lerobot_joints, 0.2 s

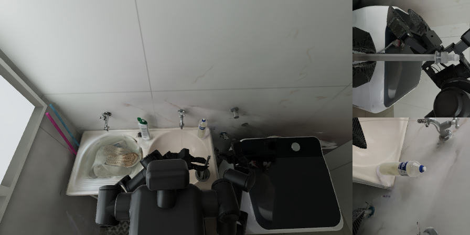R joints 19 -8 -28 -154 17 72 56, 379 -338 234, 80 20 -57, 25 -97 2, 95. L joints -16 14 -50 -134 2 57 -44, 240 -222 255, -5 -93 -37, -100 6 1, 13. Camera -107 -31 1334, 53 -2 -85, -4 -100 0
{"right_j1.pos": 18.7, "right_j2.pos": -7.6, "right_j3.pos": -27.6, "right_j4.pos": -154.3, "right_j5.pos": 16.8, "right_j6.pos": 71.9, "right_j7.pos": 56.5, "right_grip.pos": 100, "left_j1.pos": -15.8, "left_j2.pos": 13.7, "left_j3.pos": -49.8, "left_j4.pos": -134.0, "left_j5.pos": 2.4, "left_j6.pos": 56.9, "left_j7.pos": -44.4, "left_grip.pos": 13}

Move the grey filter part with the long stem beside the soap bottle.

{"right_j1.pos": 18.7, "right_j2.pos": -7.6, "right_j3.pos": -27.6, "right_j4.pos": -154.3, "right_j5.pos": 16.8, "right_j6.pos": 71.9, "right_j7.pos": 56.5, "right_grip.pos": 100, "left_j1.pos": -12.1, "left_j2.pos": 16.8, "left_j3.pos": -46.3, "left_j4.pos": -138.6, "left_j5.pos": 2.4, "left_j6.pos": 57.9, "left_j7.pos": -43.0, "left_grip.pos": 0}
